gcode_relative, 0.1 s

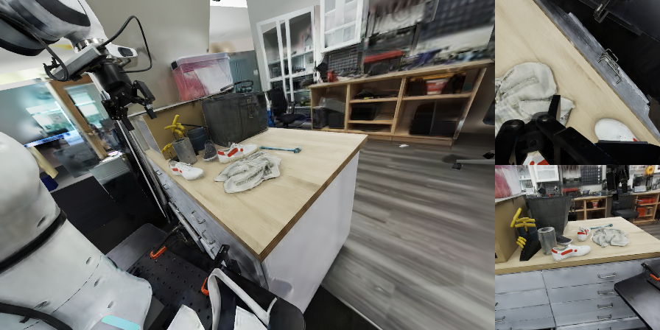R 179 -319 327, -23 4 -97, 88 44 -19, 87. Camera -361 -53 379, 52 -72 -47, -85 -47 -22

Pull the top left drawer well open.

G91 G1 X11.4 Y0.4 Z-1.1 A-0.6 B0.7 C1.2 S87.4
